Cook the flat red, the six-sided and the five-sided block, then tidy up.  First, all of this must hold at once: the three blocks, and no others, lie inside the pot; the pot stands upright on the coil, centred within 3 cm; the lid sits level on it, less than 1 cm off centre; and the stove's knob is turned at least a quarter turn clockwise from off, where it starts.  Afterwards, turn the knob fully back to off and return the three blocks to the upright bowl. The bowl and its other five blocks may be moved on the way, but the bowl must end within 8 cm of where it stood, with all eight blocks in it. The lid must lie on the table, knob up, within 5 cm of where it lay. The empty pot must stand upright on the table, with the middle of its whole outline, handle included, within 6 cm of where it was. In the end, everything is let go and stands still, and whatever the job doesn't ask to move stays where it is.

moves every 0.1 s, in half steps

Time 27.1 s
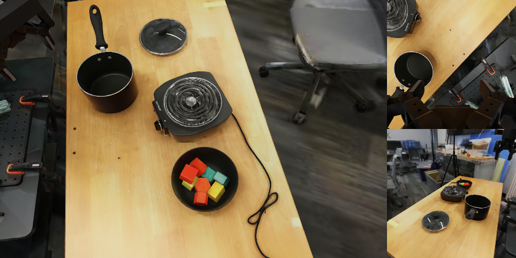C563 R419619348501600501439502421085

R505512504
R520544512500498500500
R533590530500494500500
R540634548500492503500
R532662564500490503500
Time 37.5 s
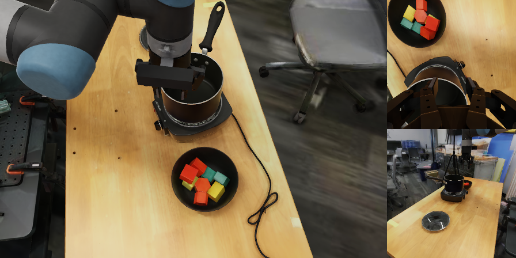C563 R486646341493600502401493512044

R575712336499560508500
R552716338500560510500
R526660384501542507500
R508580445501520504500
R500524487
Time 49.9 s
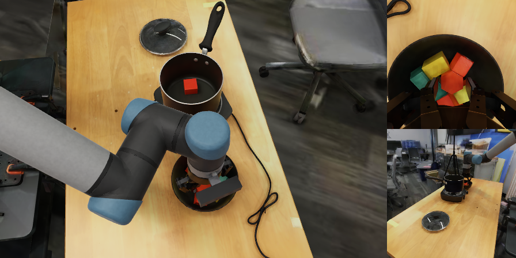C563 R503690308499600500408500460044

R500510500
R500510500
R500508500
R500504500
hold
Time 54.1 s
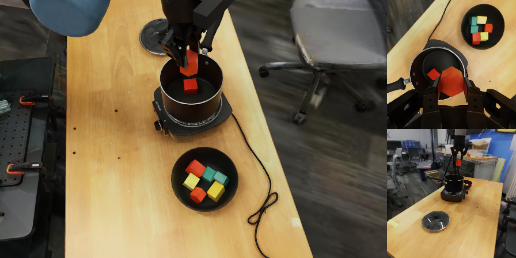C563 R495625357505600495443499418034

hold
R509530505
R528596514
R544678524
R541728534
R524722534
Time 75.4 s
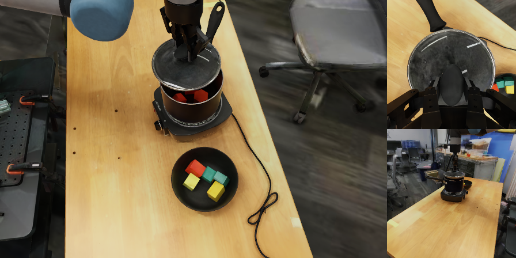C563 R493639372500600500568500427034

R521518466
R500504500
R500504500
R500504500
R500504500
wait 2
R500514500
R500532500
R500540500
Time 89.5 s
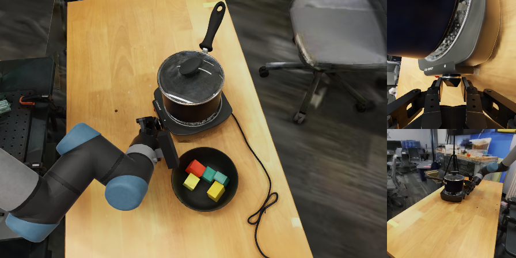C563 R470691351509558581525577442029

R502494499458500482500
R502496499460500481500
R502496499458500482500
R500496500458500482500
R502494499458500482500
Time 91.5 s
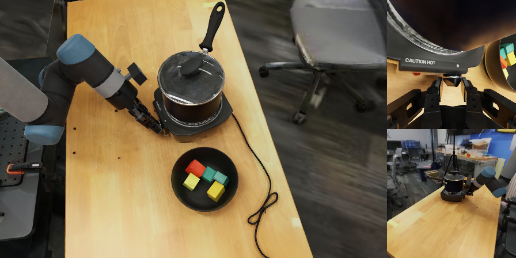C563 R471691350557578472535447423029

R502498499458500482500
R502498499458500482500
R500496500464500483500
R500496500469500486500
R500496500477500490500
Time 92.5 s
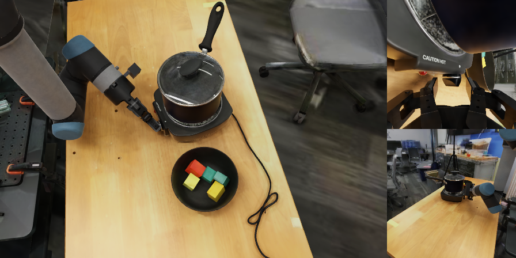C563 R471691349568552448523417449044

R494496505
R487492510
R487492510
R484488512
R481486515
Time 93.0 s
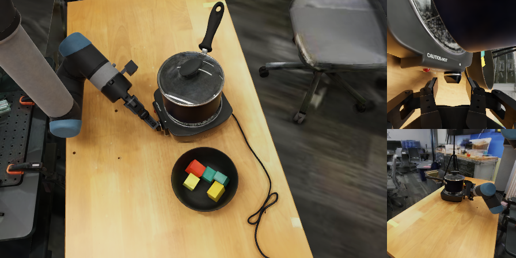C563 R469690351568552448523417449044

R476482518
R478482517
R478480517
R478480517
R481484515
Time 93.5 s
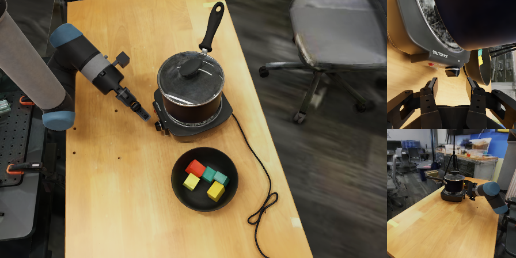C563 R464686355568552448523417449044

R489490509
R495494504
hold
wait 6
R503498500
R506488501
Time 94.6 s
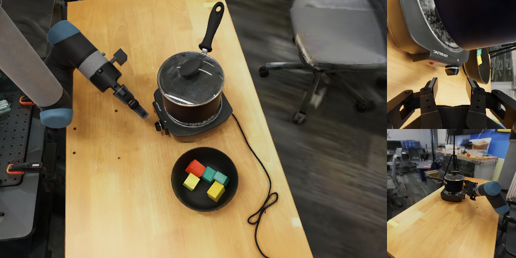C563 R463684356568552448523417449044

R513472500501500504500
R518456501501498507500
R522442498503498510500
R519430498505496509500
R515420496506496511500
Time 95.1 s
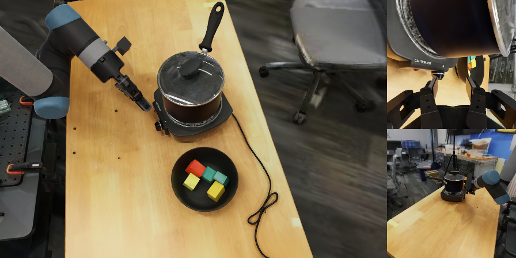C563 R466673356565557450530420448044

R509412495504496512500
R499408493505498514500
R489406493505496514500
R478408492507496512500
R471412492507496512500
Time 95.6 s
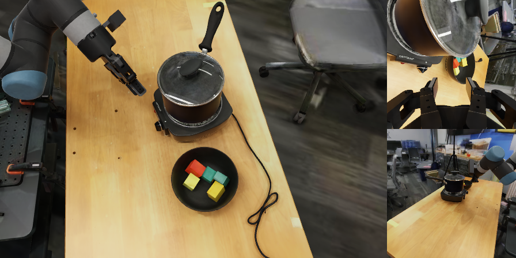C563 R464653355560566454540426445044

R464416493507498512500
R461426492506498511500
R459436493506498508500
R465448494505498506500
R472462496505498506500
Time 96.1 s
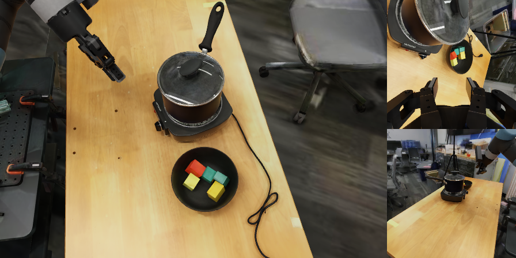C563 R455639354555572458546432443044

R482476496
R493490498
R502496499
hold
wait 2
R507500499
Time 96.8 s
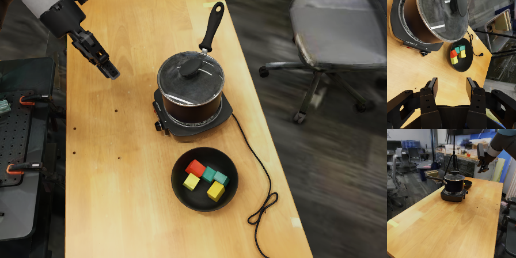C563 R453636353554574459547433442044

R524502504503498508500
R547504512508498514500
R569506517513496520500
R583508522516498523500
R591510523518498529500
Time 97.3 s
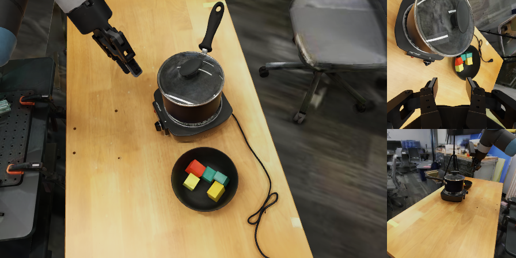C563 R466636357544583467557445438044

R595512525520498532500
R595512525524498534500
R591512526527500535500
R584510523527502535500
R574508521526504533500
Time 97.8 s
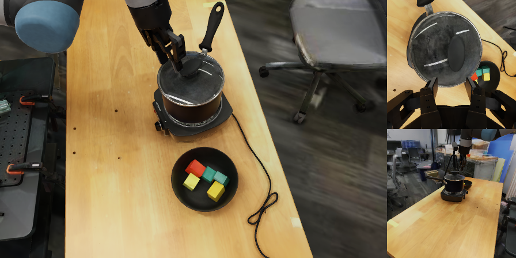C563 R486638363520597485568475431044

R562506518523504530500
R551506516521504527500
R540506512518504524500
R529504508515504519500
R518504504509504511500
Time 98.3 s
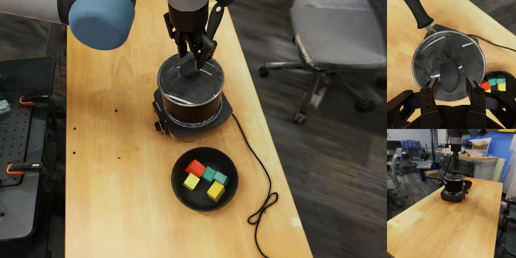C563 R496639366501600499568499427044

R508504501504502505500
R503504500
hold
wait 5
R497510502
R494520505
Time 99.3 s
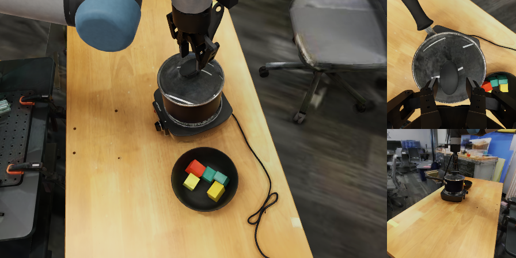C563 R496640366499600500568500426044

R492528506
R494528505
R498518504
R498518504
R500520503
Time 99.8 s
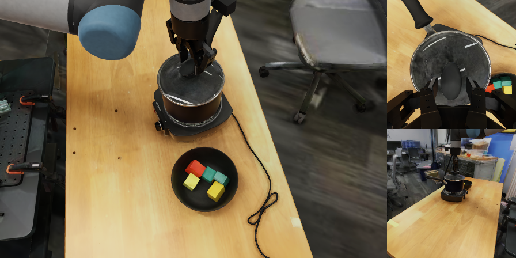C563 R496645367500600500568500426044

R498520504
R500516503
R498514504
R500512503
R498506501
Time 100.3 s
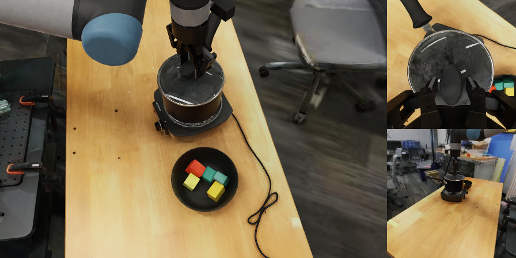C563 R496647367500600500568500426044

R498504501
hold
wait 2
R498500501500500500460
R500500503500500500460
R500498503500500500460
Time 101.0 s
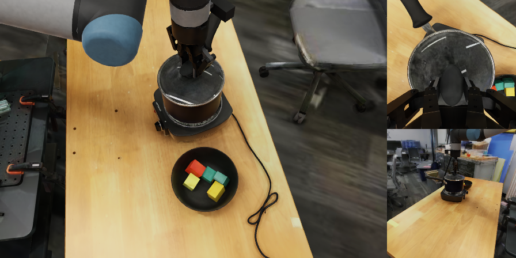C563 R496648367499600500568500426034

R498498501500500500466
R500490500500500500466
R500480500500500500466
R500470500
R500466500
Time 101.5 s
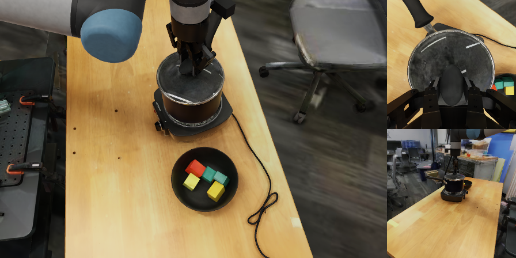C563 R495645367499600500568501426034

R501464502
R503464500
R503474500
R502482499
R500490500
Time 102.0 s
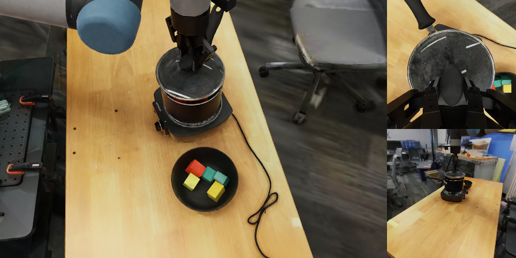C563 R495642367499600500568501426034

R500490500
R502490499
R502490499
R500492500
R500496500
hold
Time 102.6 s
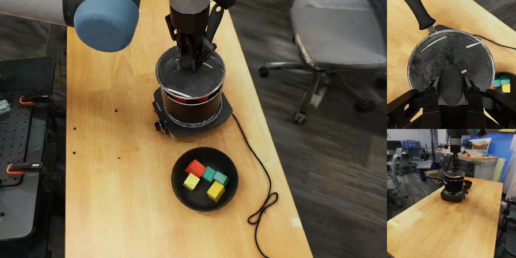C563 R495640367499600500568500426034

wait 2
R499498506500502500490
R493492523500510500490
R481484548500518500490
R470476572500528500490
R461470586500532500490
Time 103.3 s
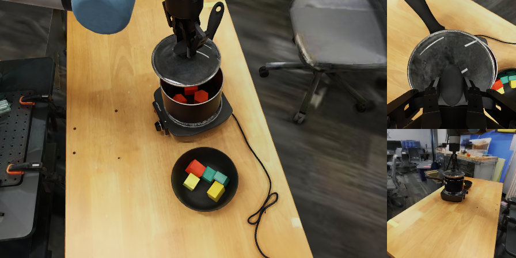C563 R492637376500600500558500418034

R454468597500538500490
R448468599500538500490
R444470597500540500490
R443472587500536500490
R448476573500532500490
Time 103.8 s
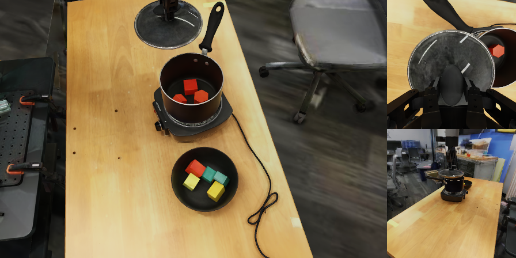C563 R481630396500600500533500406034

R457482556500524500490
R473490536500516500490
R485498517500508500490
R494502505
hold
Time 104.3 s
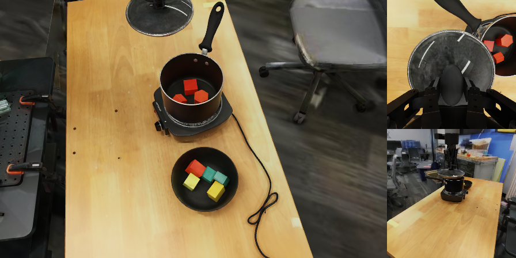C563 R476628403500600500521500402034

hold
hold
R501510507
R507536525501508502490
R515574552501518502490
R517614578498528501490
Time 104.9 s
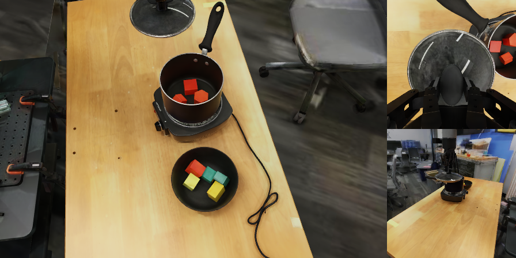C563 R477633407500600501517501401034

R512644597498534501490
R501664608498538501490
R489676613501540502490
R476676610500538500490
R466666597500536500490
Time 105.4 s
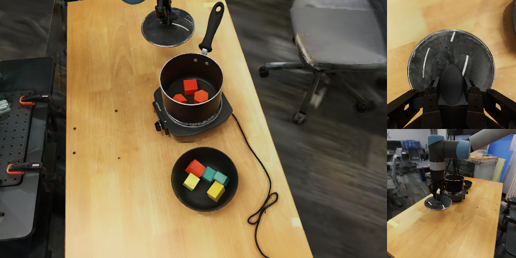C563 R476671434501600501484501401034

R463644582498532501490
R464614561500526503490
R475574537498516501490
R488538514498506501490
R497516502
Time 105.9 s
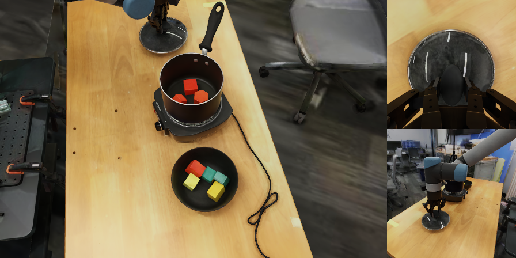C563 R470690444500600500470500405034

R499508498
R499508498
R500508500
R500506500
hold
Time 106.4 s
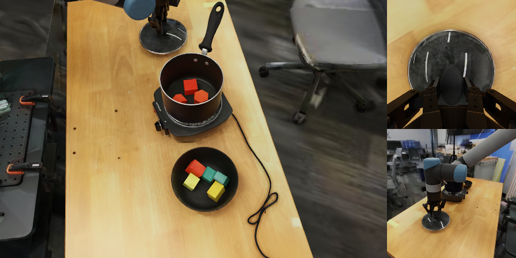C563 R470690444500600500470500405034

hold
hold
R500500500500500500514
R500500500500500500510
R500500500500500500510
R500500500500500500506
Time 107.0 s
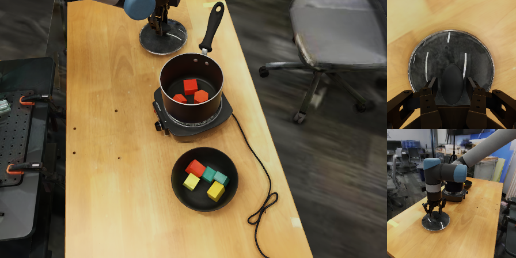C563 R470691444500600500470500405045

hold
hold
hold
R500484500
R500456500
R500444500
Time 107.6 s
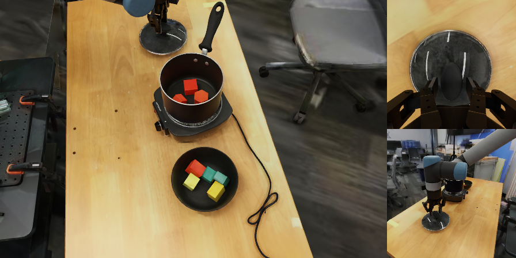C563 R470688444499600500470499405044

R500460500
R501484502
R501494502
R501494502
R500494500
R500494500
R500496500
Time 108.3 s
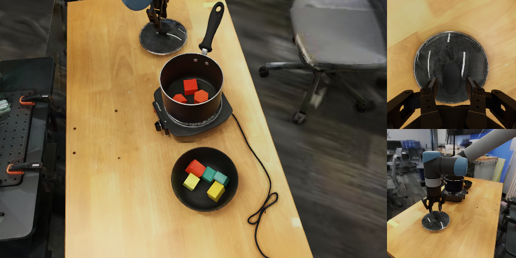C563 R470683444500600500470500405044

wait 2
R512480470502502499500
R540436395500508497500
R565382297501514494500
R562346224498518494500
R533396307499512496500
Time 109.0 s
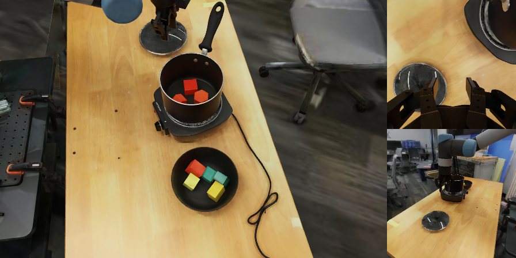C563 R480663409503600499462501407044

R511404315498512497500
R495414324498512497500
R490414321498512497500
R489462417
R496494478
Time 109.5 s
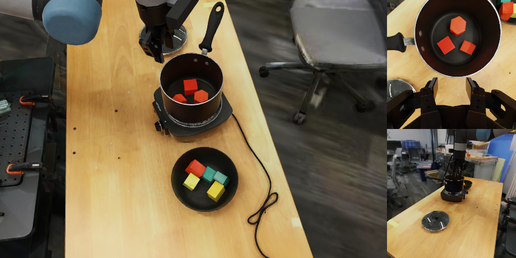C563 R479647379505600498456500410044

R499502498
R499504498
R499504498
R499504498
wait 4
R531522481499504498500
R593572443496514495500
R643622407497524492500
R628618411497524492500
